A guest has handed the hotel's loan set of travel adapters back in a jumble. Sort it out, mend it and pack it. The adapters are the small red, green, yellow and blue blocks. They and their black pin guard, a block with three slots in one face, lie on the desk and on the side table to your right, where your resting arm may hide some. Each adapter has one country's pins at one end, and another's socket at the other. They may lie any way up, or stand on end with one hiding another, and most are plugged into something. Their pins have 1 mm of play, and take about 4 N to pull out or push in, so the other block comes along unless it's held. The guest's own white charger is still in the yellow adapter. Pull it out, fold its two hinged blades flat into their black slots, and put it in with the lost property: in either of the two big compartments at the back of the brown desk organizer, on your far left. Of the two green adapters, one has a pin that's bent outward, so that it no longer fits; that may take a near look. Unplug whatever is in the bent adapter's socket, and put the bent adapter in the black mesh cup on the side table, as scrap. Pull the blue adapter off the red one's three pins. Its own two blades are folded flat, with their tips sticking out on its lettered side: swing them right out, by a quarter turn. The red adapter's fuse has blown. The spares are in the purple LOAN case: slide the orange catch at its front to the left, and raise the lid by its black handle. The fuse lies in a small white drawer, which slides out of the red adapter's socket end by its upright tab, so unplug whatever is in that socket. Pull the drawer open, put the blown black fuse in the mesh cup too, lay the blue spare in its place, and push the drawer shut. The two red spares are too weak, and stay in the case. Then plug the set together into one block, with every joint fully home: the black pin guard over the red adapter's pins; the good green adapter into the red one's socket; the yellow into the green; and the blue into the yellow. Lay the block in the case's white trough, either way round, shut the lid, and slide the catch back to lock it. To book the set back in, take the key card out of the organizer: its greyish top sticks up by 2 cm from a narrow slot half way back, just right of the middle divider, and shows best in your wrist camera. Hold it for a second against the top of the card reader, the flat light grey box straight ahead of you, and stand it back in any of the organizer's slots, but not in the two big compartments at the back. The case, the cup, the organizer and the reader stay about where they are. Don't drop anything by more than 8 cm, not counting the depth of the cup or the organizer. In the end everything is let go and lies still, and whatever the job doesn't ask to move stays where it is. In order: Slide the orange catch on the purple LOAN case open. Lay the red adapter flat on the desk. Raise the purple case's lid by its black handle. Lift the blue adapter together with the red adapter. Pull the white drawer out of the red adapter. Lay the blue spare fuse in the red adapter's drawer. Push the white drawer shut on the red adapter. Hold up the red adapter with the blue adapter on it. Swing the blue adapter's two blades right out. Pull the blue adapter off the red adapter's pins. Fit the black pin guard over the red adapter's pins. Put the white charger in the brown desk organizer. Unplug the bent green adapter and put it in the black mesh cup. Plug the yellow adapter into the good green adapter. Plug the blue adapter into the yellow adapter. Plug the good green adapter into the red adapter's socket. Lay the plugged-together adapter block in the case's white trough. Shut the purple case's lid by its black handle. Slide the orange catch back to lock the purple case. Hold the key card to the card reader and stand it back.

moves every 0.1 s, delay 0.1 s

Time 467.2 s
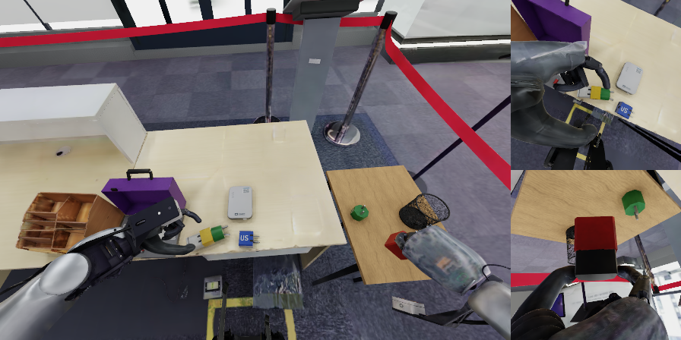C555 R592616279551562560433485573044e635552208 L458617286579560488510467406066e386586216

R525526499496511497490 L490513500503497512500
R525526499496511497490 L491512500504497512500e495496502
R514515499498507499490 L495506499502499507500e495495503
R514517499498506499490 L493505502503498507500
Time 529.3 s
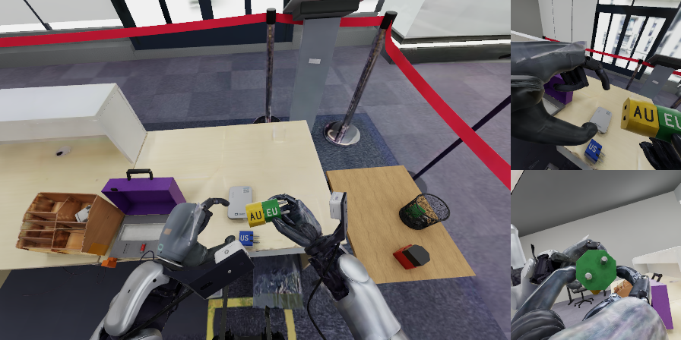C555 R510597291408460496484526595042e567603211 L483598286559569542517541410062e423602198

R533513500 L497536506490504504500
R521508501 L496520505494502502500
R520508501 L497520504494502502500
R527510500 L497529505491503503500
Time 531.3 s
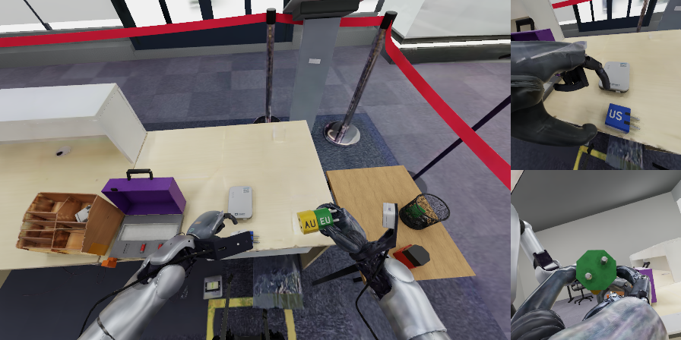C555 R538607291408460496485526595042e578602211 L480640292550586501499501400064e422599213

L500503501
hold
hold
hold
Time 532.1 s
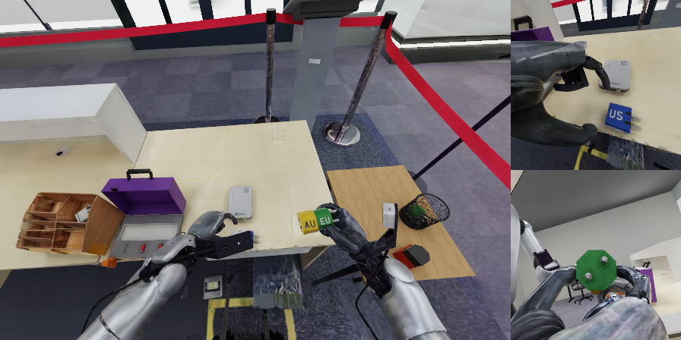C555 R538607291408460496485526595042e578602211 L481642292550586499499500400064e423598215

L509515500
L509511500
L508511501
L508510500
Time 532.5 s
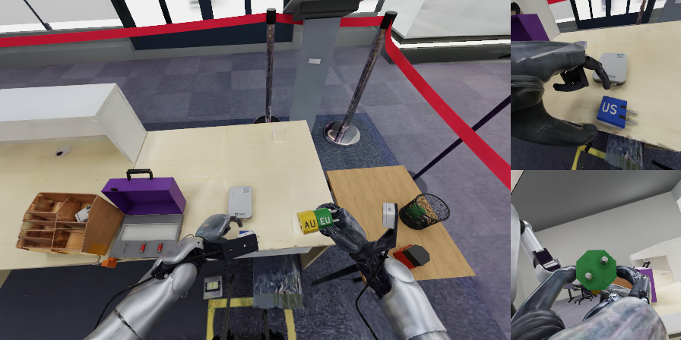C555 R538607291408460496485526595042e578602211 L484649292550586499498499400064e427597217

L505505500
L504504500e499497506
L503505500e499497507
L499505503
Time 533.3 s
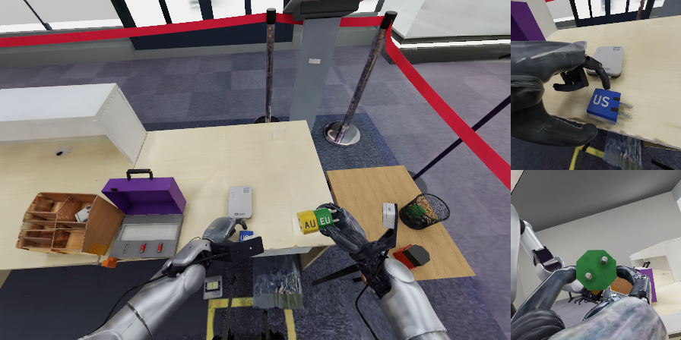C555 R538607291408460496485526595042e578602211 L487653292550586499498499400064e430596220

L503502500
L501501500500501500491
L500500501500501500491
L500500501500500500481
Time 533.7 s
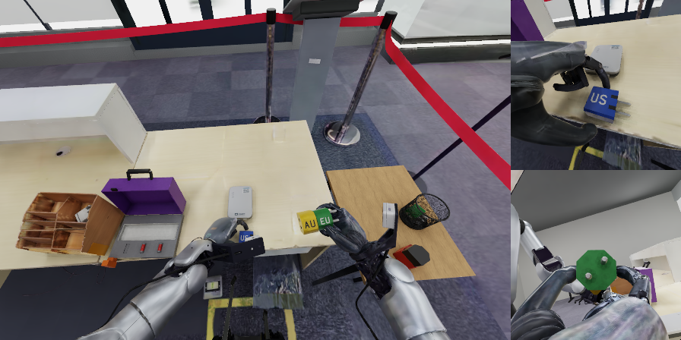C555 R538607291408460496485526595042e578602211 L487654292550586498497500400059e431595221

L500500500500500500481
L500500500500500500481
L500500500500500500481
L500500500500500500491
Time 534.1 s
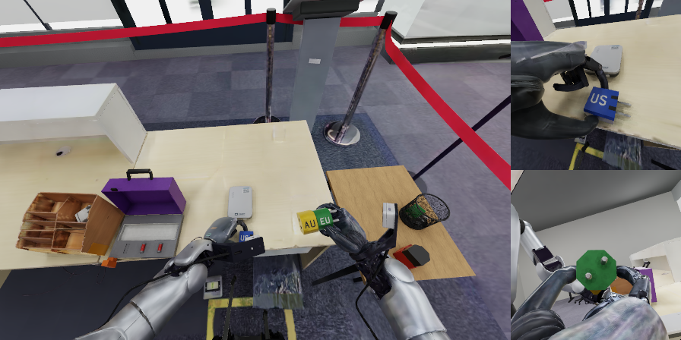C555 R538607291408460496485526595041e578602211 L488653292550586498497500400044e431595221

L500500500500500500491
L500500500500500500491
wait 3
R491498502 L500485500
R482495504499501500490 L499470500
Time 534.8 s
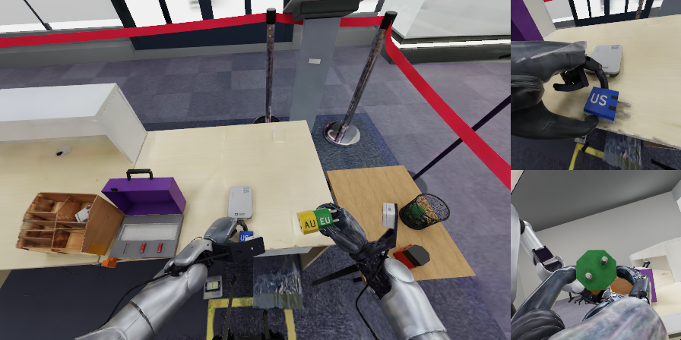C555 R537608291408461497485527595041e577602211 L488651292550587498497499400044e429596220

R481493504 L498470500
R482494503500501500490 L494472500505498499490
R481495504 L493468500509496498490
R480493504500501501490 L492469499510495497490
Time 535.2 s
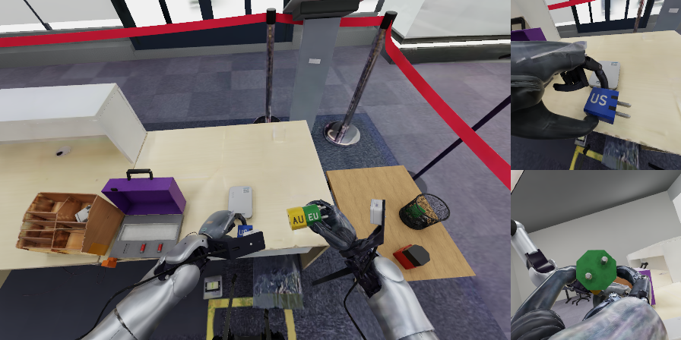C555 R530606293408461499487528595041e573603211 L487639293551586503499505400044e425597216

R481493505 L492469499511495497490
R480493504500501500490 L492468499511496498490e485503490
R480493505e483500500 L492468499511496498490e486502491
R480492504500501500490 L491468500511495497490
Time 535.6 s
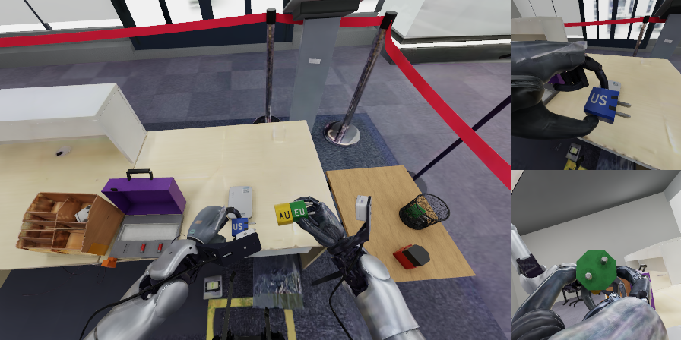C555 R521604295408462500488529595041e567603211 L484623293553581523507523403044e420599211

R482492505499502501490 L492467500511495497490
R483493504 L493470500510496498490
R488495502 L495482500507498499490
R490495503 L496486500505498499490
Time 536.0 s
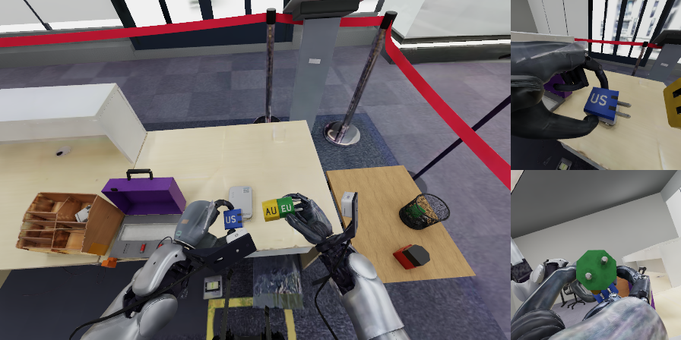C555 R516602296408461502490530595041e562603211 L482612293554576536512535407044e418600208

R490496503500501500490 L496484500505497498490e505503491
R490496502 L497483500505498498490e507503490
R492496501e503500503 L501488497504499498490
R494497502e505500504 L500490499503499499490
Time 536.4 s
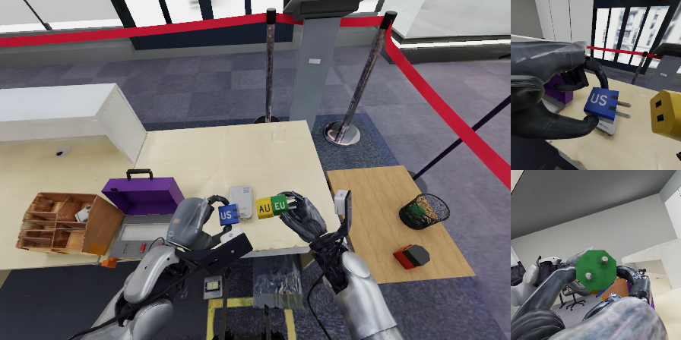C555 R512600297408460504491530595041e560602212 L481606293554572544516542411044e419601206

R496498501 L499492500502499499490
R496498502 L499493500502499499490
R496498501 L498494500502499499490
R496497501 L498495500502499500490e506502494
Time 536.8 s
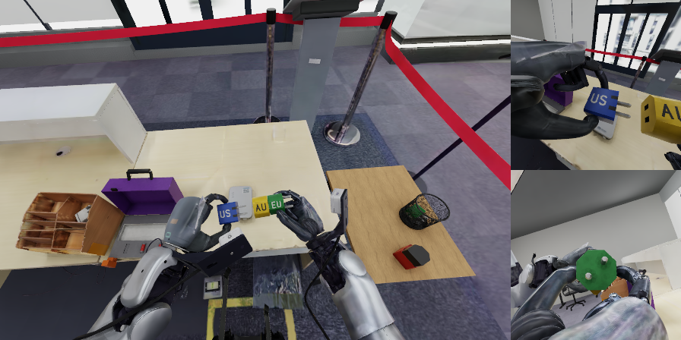C555 R510600297408461503491530595041e561602213 L481603293555570546517544412044e419601205

R497498501 L498495501502499500490e507502494
R497498501500501500490 L502496499
R497498501 L500496499501499499490
R497498500e506500502 L499497500
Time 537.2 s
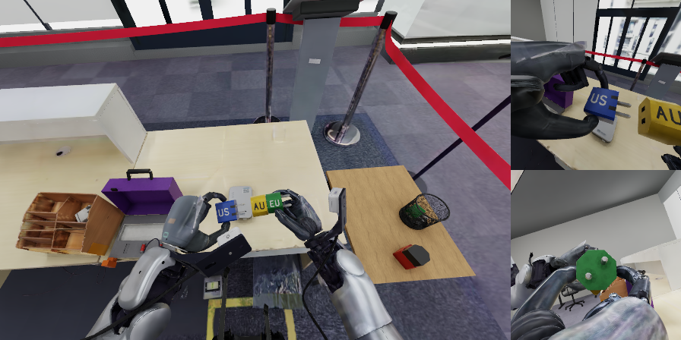C555 R510600298408461504492530595041e560602213 L480601293554569548518546413044e421601203

R499499499e507500502 L500499500
hold
hold
hold
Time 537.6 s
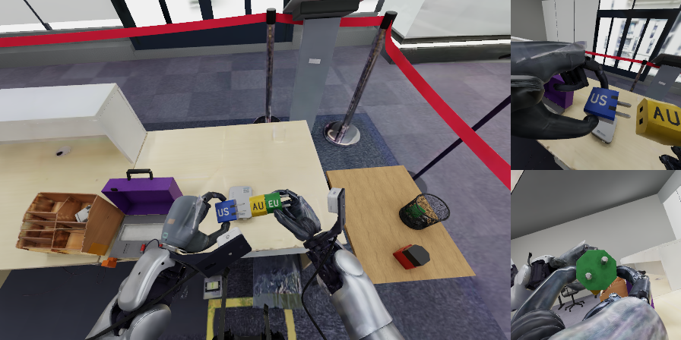C555 R509599298408461504492530595041e561602213 L480601293554569549519547414044e421601203

hold
L502500500500501501490
L503500501500501502490
L505499502500501503490
L504499502
L505499501
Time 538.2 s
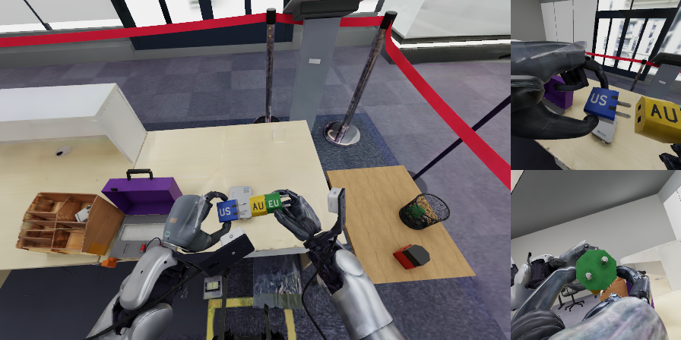C555 R509599298408461504492530595041e561602213 L481601293553570548517547413044e421601204

L505500500
L506499500
L506499501
L506499501
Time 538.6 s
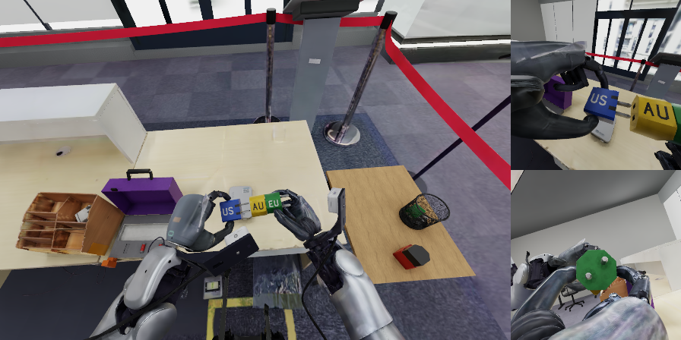C555 R509599298408461504492530595041e561602213 L483601293552570548517547413044e423601205

L506499501
L506498501
L505498501
L505499501
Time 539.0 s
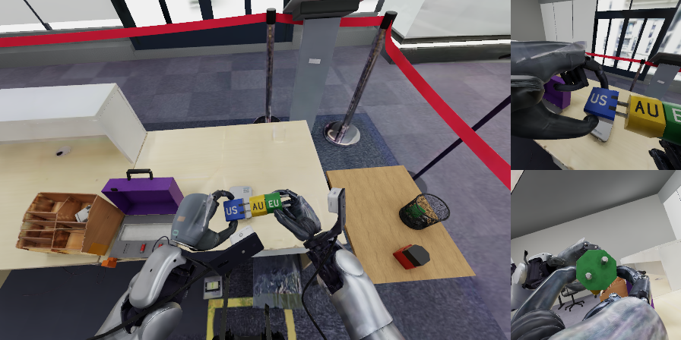C555 R509599298408461504492530595041e561602213 L485600294552570548517547413044e424601205

L506500501
L506499501
L506498501
L507498500
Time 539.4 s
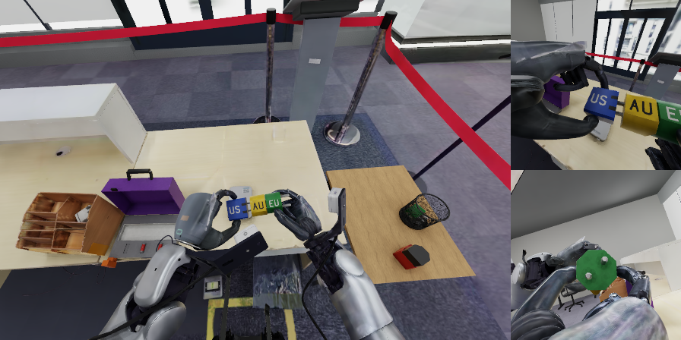C555 R509599298408461505492530595041e562602213 L487600294552570548517547413044e426601206

L507498500
L507499501
L506499501
L506499501
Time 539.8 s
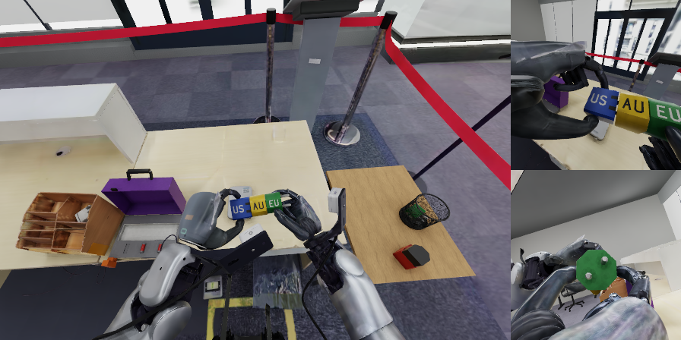C555 R509599298408461505492530595041e562602213 L489600294552570548517547413044e427600207

L506499500
L507498500
R498500499 L500500500
R497500499 L500500500500500500490
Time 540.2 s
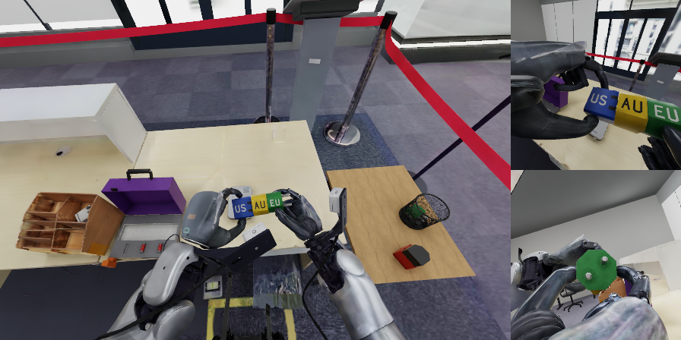C555 R510600298408461505493530595041e562602213 L489600295552570548517547413044e428600207

R497500499
R498500499
R498500499
R498500499
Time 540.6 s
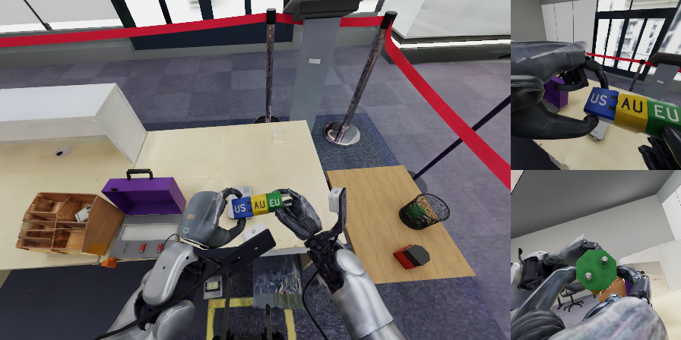C555 R510600298408461505492530595041e562602213 L489600295552571549517547413044e428600207

R498500499500499500526
R498500498500499500526
R498500499500499500516
R501501501500501500505
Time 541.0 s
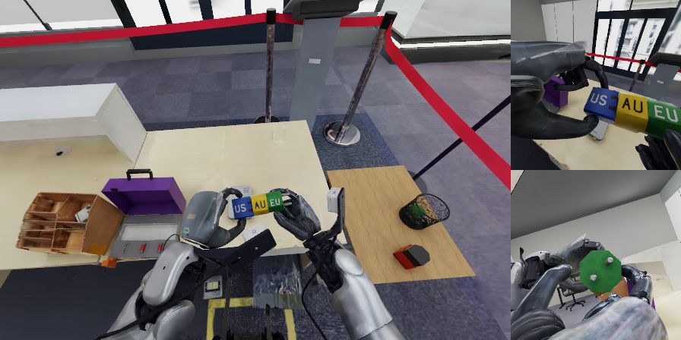C555 R509599297408461503491530595059e561602213 L490600295552570549517547413044e428600207

R501501501
hold
hold
R515506499
R529512498
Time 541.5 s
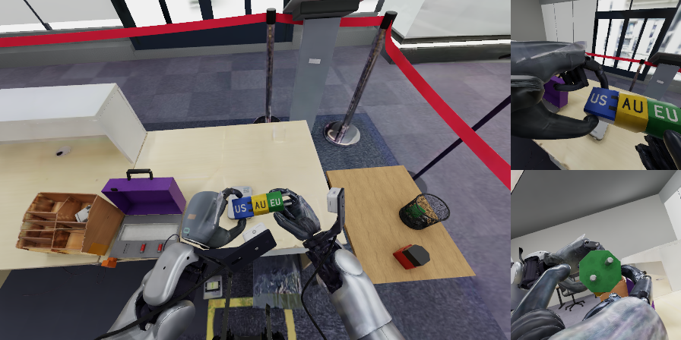C555 R510599297408461504491529595060e562602213 L490600295552570548517547413044e428600207

R531514499499501498500
R527512496498504495500 L490511500496503501490
R528510493497506492500 L481523500493505502490
R529511491497506491500 L473528502492505503490
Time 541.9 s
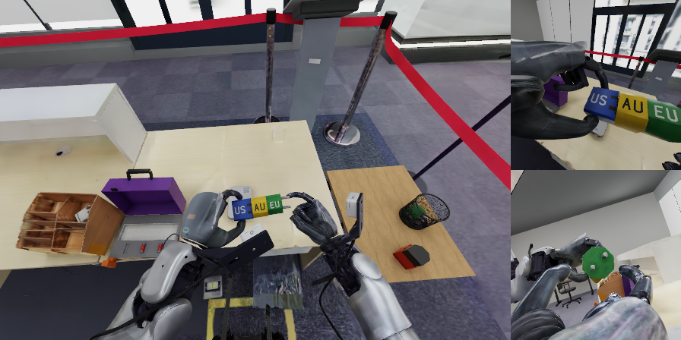C555 R522604296406466509498532595060e569603210 L487604294553573543514543411044e425600207

R518507494498504494500 L483519501494503502490
R518507494498504494500 L482518502495503503490
R524508492498506492500 L479523501493506502490
R530511491497508490500 L472529502491505503490
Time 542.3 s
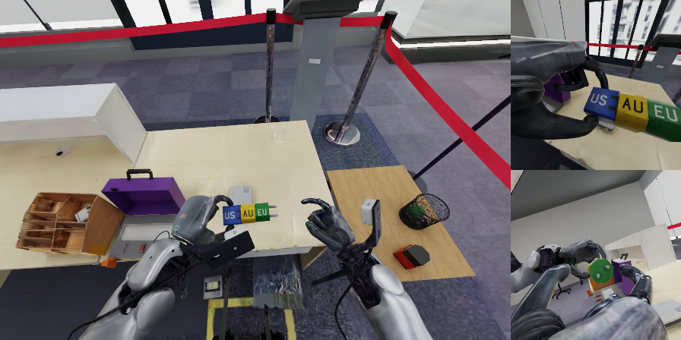C555 R531607294404477517508534594060e574604203 L479613294554578531506533406044e419600208

R518507493498504494500 L482517501495503503490
R518506493498504494500 L483516501495503503490
R524507492497506491500 L479522501493505502490
R529510491496507489500 L472529503491505503490
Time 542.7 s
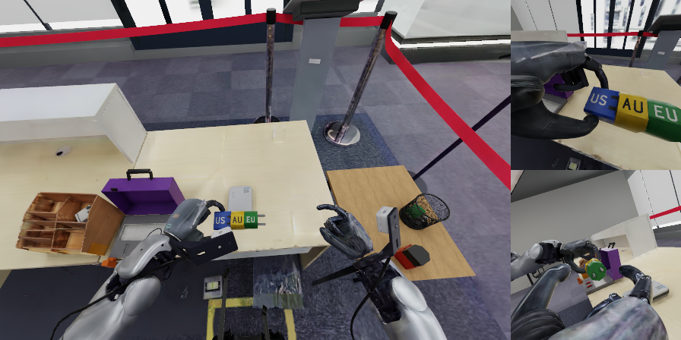C555 R540610291404488525520536591060e579603196 L472622294554582520499524403044e413599209

R518506494498504494500 L482517502495503502490
R518506493498504494500 L482516503495503502490
R524507492497506491500 L479522501493506502490
R529510491497507490500 L472527503491505504490
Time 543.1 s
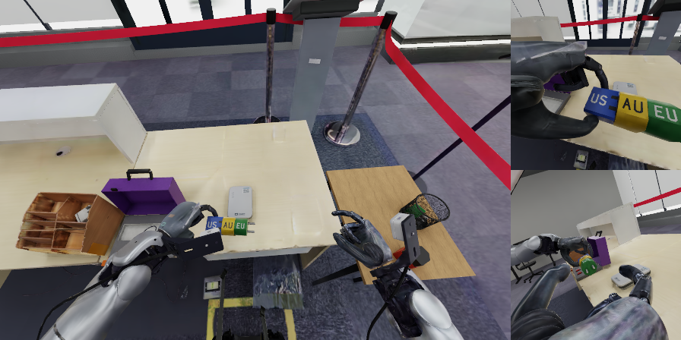C555 R548612289405498532529537588060e583603191 L466629294553584510493516402044e409598211

R517506494498504494500 L482515503495503502490
R518506493498505494505 L483515503495503502490
R525507492498507491505 L480523502493505502490
R529510490496507490500 L475527503492505503490
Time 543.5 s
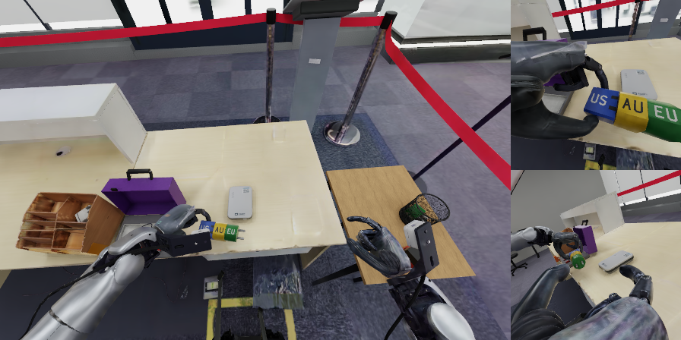C555 R557615287409509539540536584062e586601186 L458638294550586498485506401044e406595215

R530510490496507489500 L484520503495502501490
R532511489496508488500 L493515503
R527509490497507490500 L500511501
R527509490497507491500 L501512501
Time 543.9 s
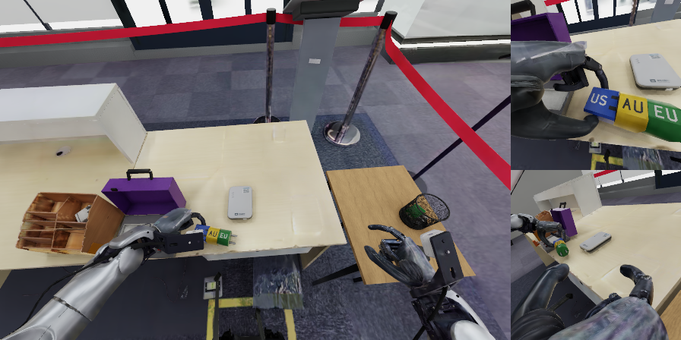C555 R570620282417527549556532577063e591598180 L453647295549587491483499402044e406593220

R531510490496508489500 L501513501
R528509491497507490500e512492490 L501512500
R527508491497506490500e512492491 L501505501
R530510490496507489500
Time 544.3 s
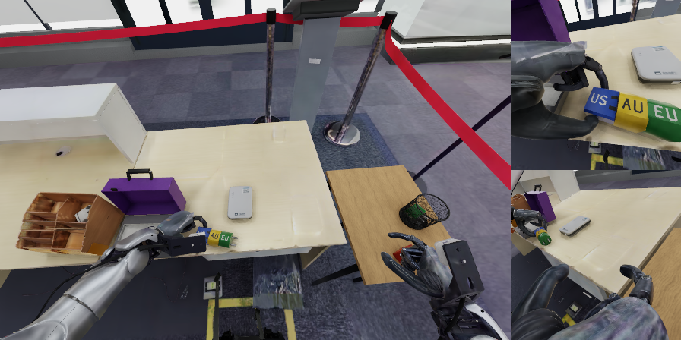C555 R582623279428541556568526569063e594596175 L453652295549587491483499402044e408593221

R527508491497507491500
R527508491497507491500
R531510490496508489500
R528509491496506490500
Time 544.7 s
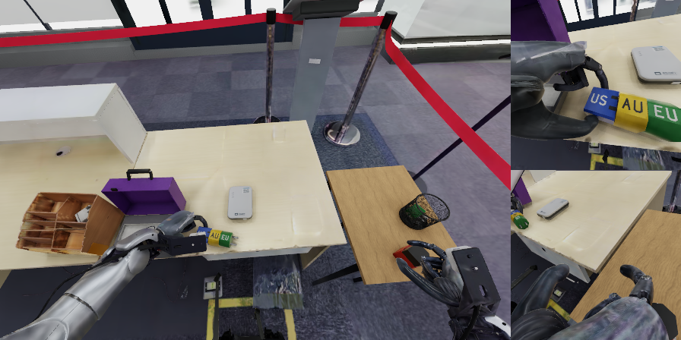C555 R592626276439551561577519561063e596594173 L453652295549587491483500402044e408593222

R527509491496506490500
R529509491497507490500
R526509491497507491500
R515505495498504495500
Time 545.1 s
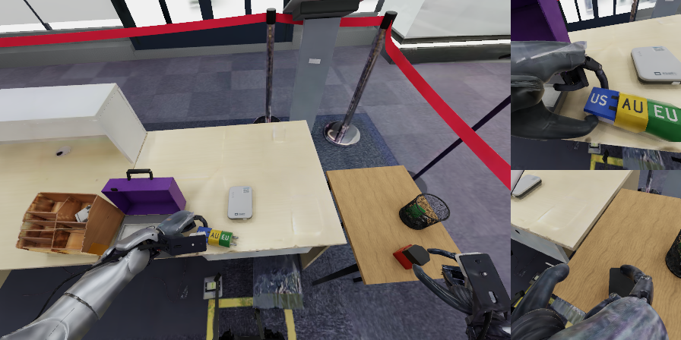C555 R605631272456563563586509551063e598592171 L453652295549587491483500402044e408593222

R512504496498503496500
R514504495498503495500
R514504495499503495500
R512503496499503496500
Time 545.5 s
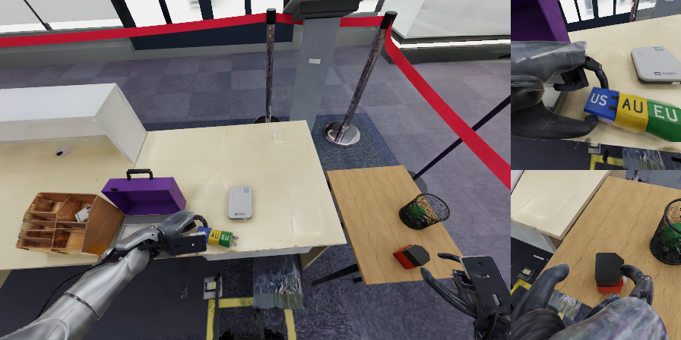C555 R610632271462567564588505547063e598592170 L453652295549587491483500402044e408593222

R509502497499502497500
R507502498499502497500
R507502498499502497500
R506502499
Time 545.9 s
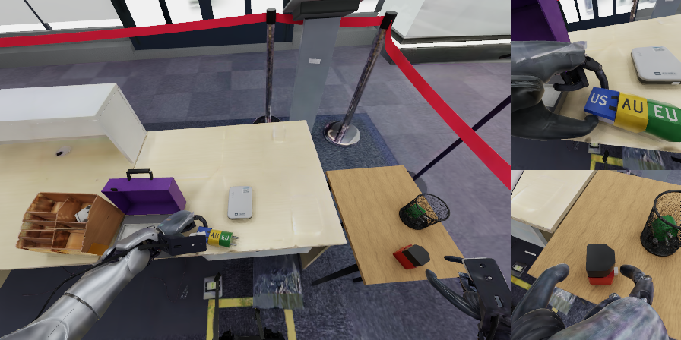C555 R613633270467569564589502545063e599592170 L453652295549587491483500402044e408593222

R505501499500501499500
R505500499500501498500
R505500499
R504501499e495502500 L500500500500500501528
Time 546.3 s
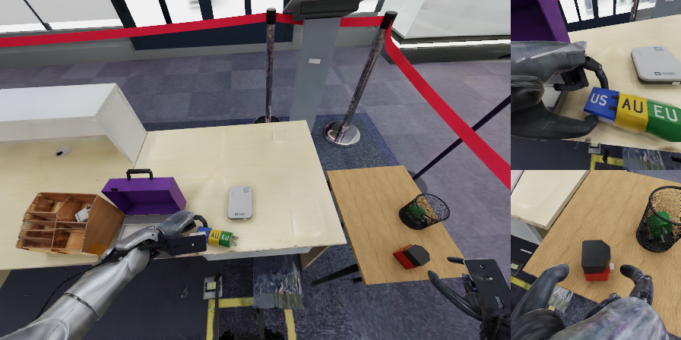C555 R615634269469570564590500543063e598592170 L453652295549587491483500402044e408593222

R502500500e495502500 L500500500500500501528e496498502
L500500500500501500517e496498502
L497500502
hold
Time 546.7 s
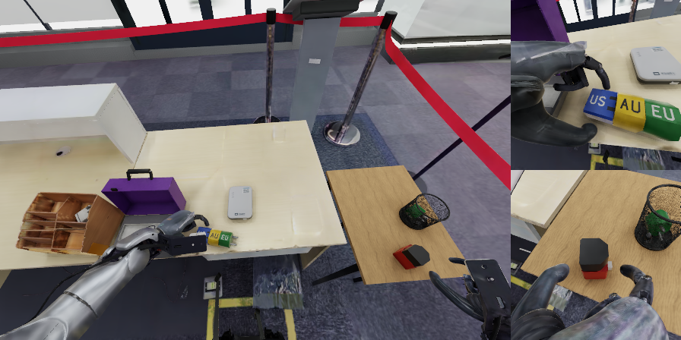C555 R615634269469570564590500543063e598592170 L453652295549587491482500402063e407593222

L502500498
L501500499
hold
hold
